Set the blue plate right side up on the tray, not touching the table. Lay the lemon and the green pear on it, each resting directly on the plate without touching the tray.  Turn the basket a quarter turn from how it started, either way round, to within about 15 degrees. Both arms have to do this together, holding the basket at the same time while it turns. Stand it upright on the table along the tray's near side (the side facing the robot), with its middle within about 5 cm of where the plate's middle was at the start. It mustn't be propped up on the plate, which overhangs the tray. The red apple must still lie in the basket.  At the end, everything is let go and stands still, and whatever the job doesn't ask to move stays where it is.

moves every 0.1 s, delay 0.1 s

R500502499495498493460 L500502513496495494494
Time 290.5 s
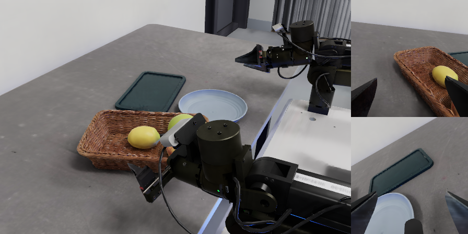C532 R550610502410528532542550576085 L487604387428522566563480575086

R500504497489495485460 L501505526493489488494
R499504495485493480460 L497501531490482486500
R499505493483492479476 L494498532491477485500
R500507493482491477488 L495500536491477483500
R501507493482491476500 L498504536491478482500
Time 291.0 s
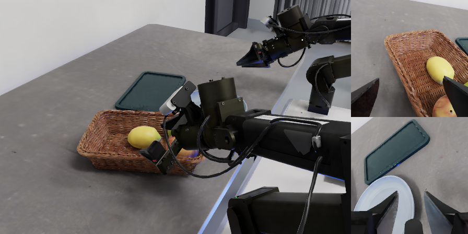C532 R550612501420557516551553568031 L489607402428549548546482587080

R502507492482491476500 L500508535489478481500
R503507492482492476500 L502509534488479481500
R503507492482492476500 L503510532487479480500
R503507492482492476500 L503510531486480480500
R504506492484492478500 L504511527487483481500
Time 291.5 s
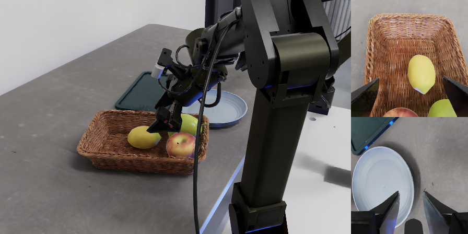C532 R550615498447584487563549560029 L488609423437576515511490599080

R505505492485493481500 L505510522488485483500
R504502494491496488500 L504507508492490490500
R503501496495498495500 L503505497495495496500
R503499498 L501502494497499499500
R502500498 L500502497
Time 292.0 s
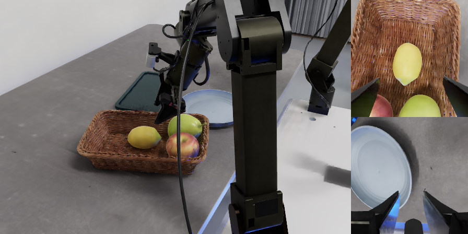C532 R551616497467590470569544558029 L490611431451587497494500600080

L499502498
L499502498
L499502498
hold
hold
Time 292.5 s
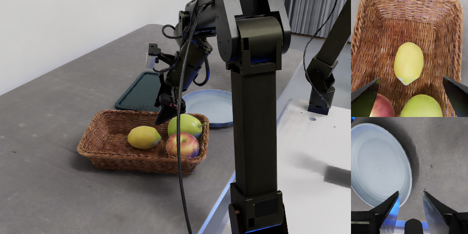C532 R551616496467589470569545557029 L490612431451587496494501600080

hold
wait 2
R495512496 L493512499499502501500
R491525492 L486525498499504501500
R488537488 L480536499500506500500
R485541488 L478540501502507500500
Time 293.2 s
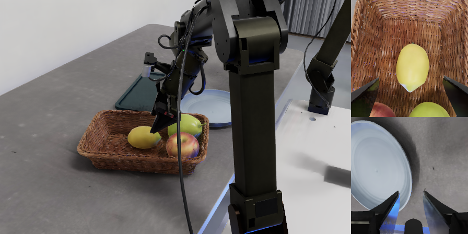C532 R550622494468589468568545558029 L486618429451587495497504600080

R486533492 L482532504503506500500
R489524496 L487523506503504500500
R494512499 L494510507502502500500
R498506500 L499504505
R500503501 L501501503
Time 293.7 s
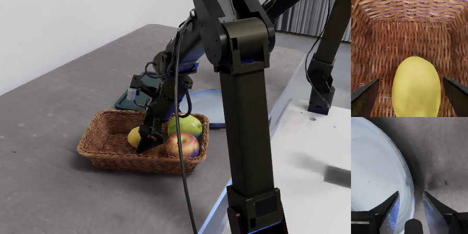C532 R545633490467589469568545558029 L479630429451587499502503600080

R501503501 L501500503
R502503501 L501501503
R502503500 L501501503
R501502500 L501500502
hold
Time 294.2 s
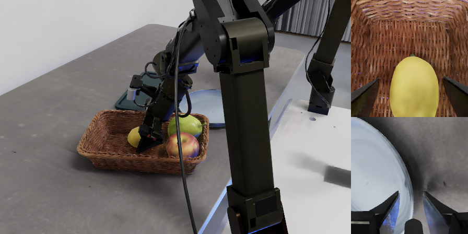C532 R545634490467589469568545557029 L479630429451587499502502600080

hold
hold
R501500500500500500472 L500500500501500500460
R501500500500500500472 L500500500500500500460
R500500500500500500485 L500500500500500500460
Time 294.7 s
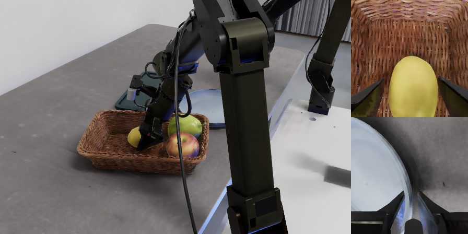C532 R545634490467590470569545557005 L480630429451587500503502600053

L500499500500500500460
L500500499500500500460
L500500499500500500460
hold
R500495500 L500485500
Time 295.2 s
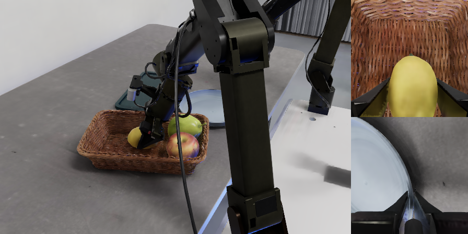C532 R545634490467590470569545557005 L480630429451587500503502600051

R500490500 L500470500
R499484499 L500453503
R497480499 L501446505
R498482499 L502456511
R499485499 L502469515
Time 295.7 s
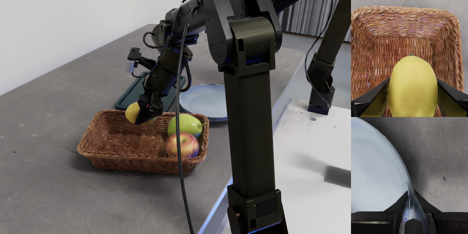C532 R546629491468590471569544558005 L479612433451587502503500600051

R499491499 L502488508
R498495499
R498497499 L499502498
R497497499 L498501499
R497497499
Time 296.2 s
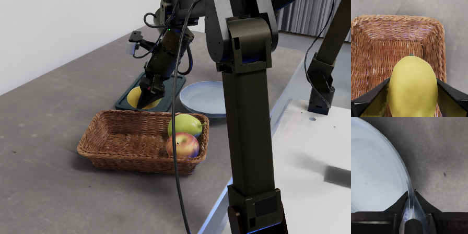C532 R546627491468590470569543558005 L480606436452588501504501600051

R497497499
R498497500
R498498499
R499498499
hold
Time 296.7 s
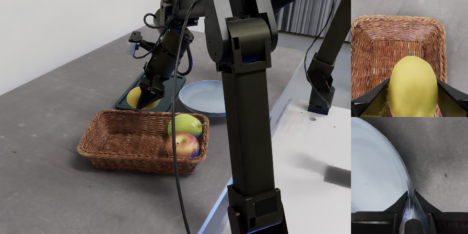C532 R545626491468590470569544557005 L480607436451587500503502600051

hold
hold
hold
R487500508 L499500509501504501490
R475500517 L498500517501509502490
R460499527 L497501528502514503490
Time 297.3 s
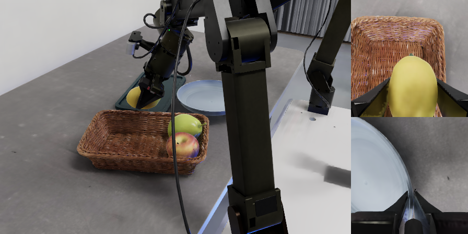C532 R541626493468590469569544557005 L479607438450587502506501600051

R453499534 L497501534502518503490
R449500536 L497501538503521503490
R451501535 L497501539503522503490
R452501534 L498500541504522503490
R453501535 L498500541504522503490
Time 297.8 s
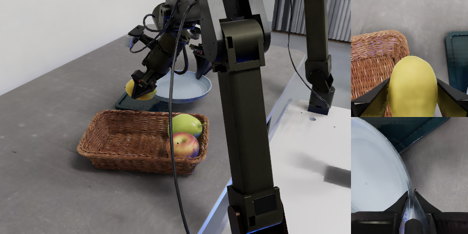C532 R518625508467589470569545557005 L477608452449584517531499595051

R456505532 L499500540503522503490
R460510529 L499500539503521503490
R477519517 L499500532503518502490
R492525507 L500500527503515501490
R500518502 L501499517502509501490
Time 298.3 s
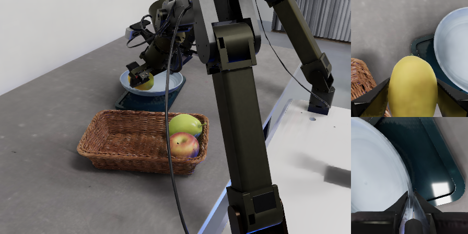C532 R500629521467589470569545557005 L476608468453581535557498582051

R500509502 L501499509502505500490
R501504501 L501499504
R501504500 L502499504
R501504500 L502500504
R501504500 L502499504
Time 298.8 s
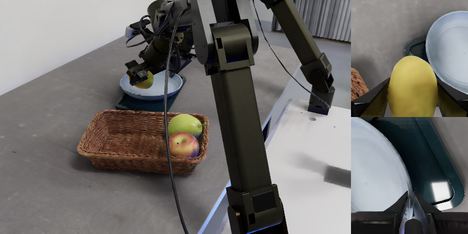C532 R499631522467590470569545557005 L476609470454581537561498579051

R501503500 L501499503
R501502500
hold
hold
hold
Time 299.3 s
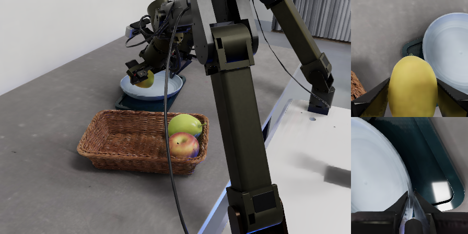C532 R499632522467589469569545557005 L477608471455580539562496578051

R501501500500500499528
R501501500500500499528
R501501501501500499520
hold
hold
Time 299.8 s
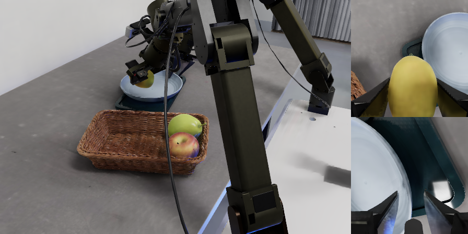C532 R500632521468589469569545557031 L477609471455580539562496578051

hold
hold
R505487504 L498502516501508502490
R510474507 L497505532502517503490
R523464500501509500500 L495509549503526505490
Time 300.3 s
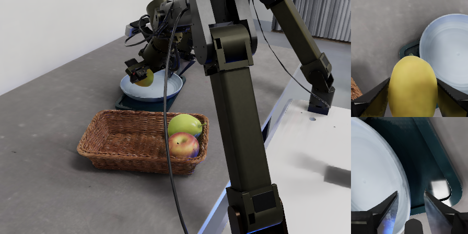C532 R501630522469590469569544557032 L476608474457579543567496575051

R534462490501517499500 L495512556504531506490
R540468478501524497500 L495517558504532506490
R540476472501528496500 L496521557504532506490
R540480469501531496500 L497534543502522504490
R540479470501532497500 L498546528500512502490
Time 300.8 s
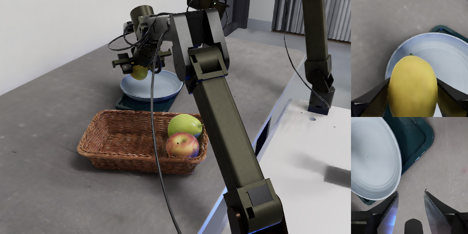C532 R518615514465592481585540536032 L472616500474573564592499539051

R540479472502532497500 L499540515499505501490
R540480472501532496500 L500528509
R535485477501527496500 L500511506
R530489482500523496500 L501503504
R517495492500514498500 L501502502
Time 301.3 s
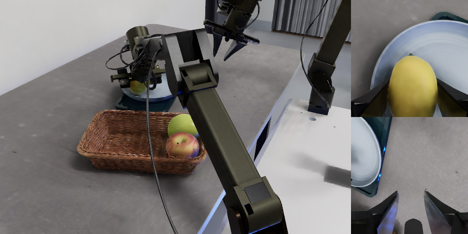C532 R535605499465594498594535499032 L471629505477573565594501533051

R509499499501508499500 L502503501
R503501502501503499500 L502503501
R502500502 L502503501
R502500502 L501502501
R501499501 L501502501
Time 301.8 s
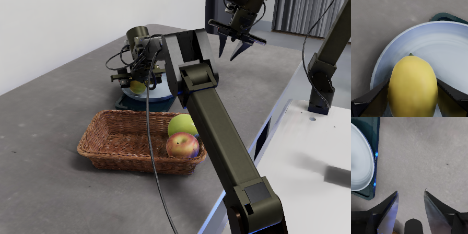C532 R538605498467594501594533491032 L471629505478573565595500532051

L501502500
hold
hold
hold
hold
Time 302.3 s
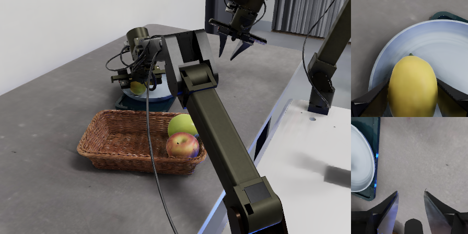C532 R538604498467594502594533490032 L471630505478573565595500532051

L500499500500500500520
L500500500500500500520
L500500500500500500517
hold
hold
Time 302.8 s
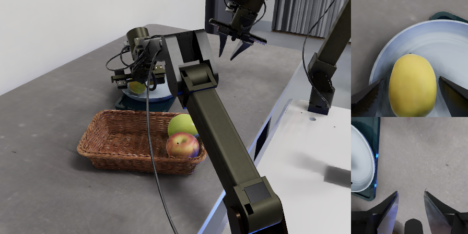C532 R538604498467594502594533490032 L471630505478573565595500532070

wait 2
L502485494
L504471488
L509456475499498498500
L514451465497497497500
L521467452492494494500
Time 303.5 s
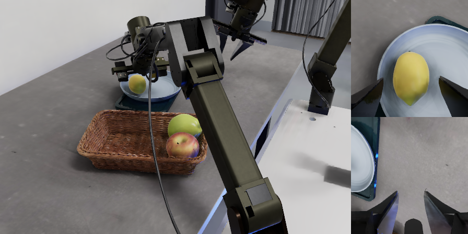C532 R538605498467594502594533490032 L475616497479574564594499533070

L525484444489492492500
L527495439487491490500
L526495439487491490500
L525493439487491490500
L526494439487490490500
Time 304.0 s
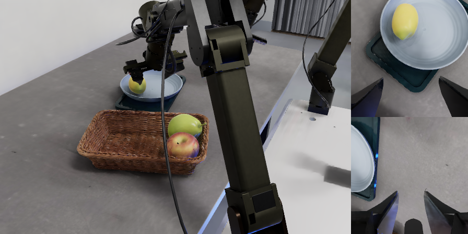C532 R538605498467594502594533490032 L487611473484586549590493542070

L527495438486490490500
L527495438486490491500
L527494437486491491500
L527494437486491491500
L523495447489492492500
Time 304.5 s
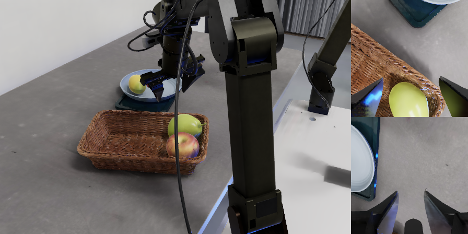C532 R538605498467594502594533490032 L500608445493596528583490555070

L519496457491493494500
L510497475495496496500
L504498489497498498500
L501499496
L500499497
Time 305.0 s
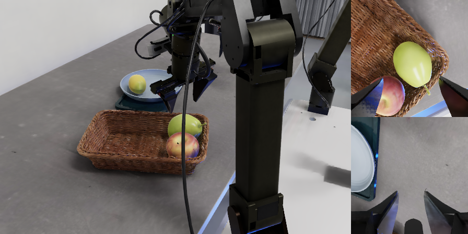C532 R538605498467594502594533490032 L506606432498598519578490561070

L500499497
L500499497
L500499497
hold
hold
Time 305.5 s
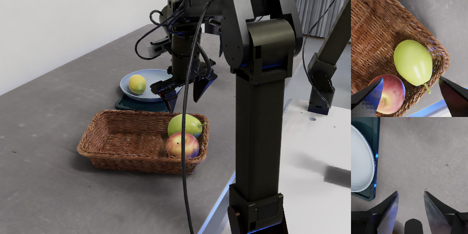C532 R538605498467594502594533490032 L506606431499598518578490562070

hold
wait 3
L500515503500500500515
L501529507500500500515
L501542511500500500509
L501547514501501501500
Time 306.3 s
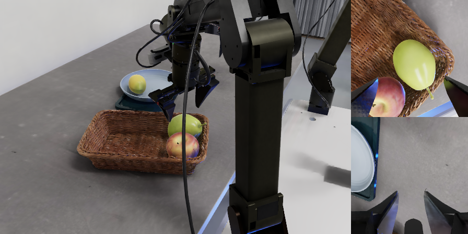C532 R538605498467594502594533490032 L507615432499599517578490562084

L500538512
L499528510
L498514507
L498507503
L499502502
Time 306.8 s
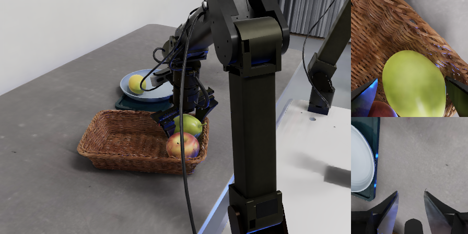C532 R538605498467594502594533490032 L507626435499598518578490561085

L500502501
L500502501
L500502501
L500502501
hold
hold
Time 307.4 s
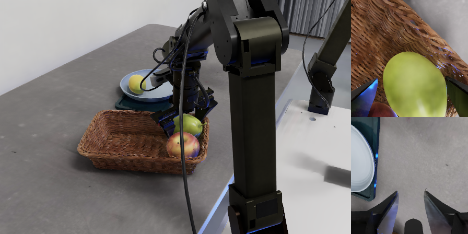C532 R538605498467594502594533490032 L507627436498598518578490561085

hold
hold
L500500500500500500460
L500500500500500500460
L500500499500500500460
L499500499500500500460
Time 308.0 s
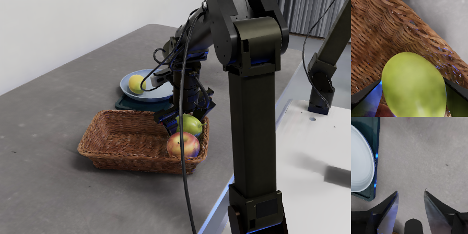C532 R538605498467594502594533490032 L507627436498598518578490561069

L499500499500500500460
L500500499500500500460
L500488499
L500475499
L498460504
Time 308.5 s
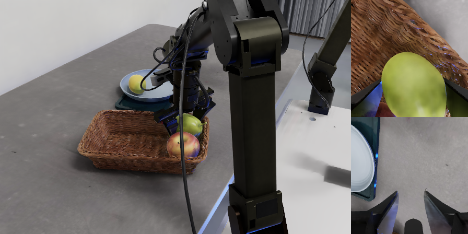C532 R538605498467594502594533490032 L507624436498598518578490561069

L497453508
L496463511
L496475513
L498490507
L500497501
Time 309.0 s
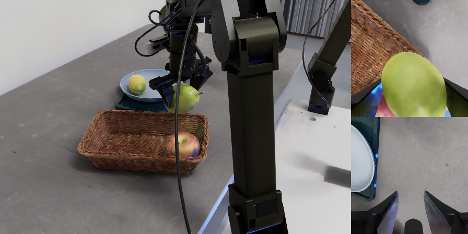C532 R538605498467594502594533490032 L504608442498598519578490561069

L501499498
hold
hold
hold
L497500518504502503490
L494502536508504506490
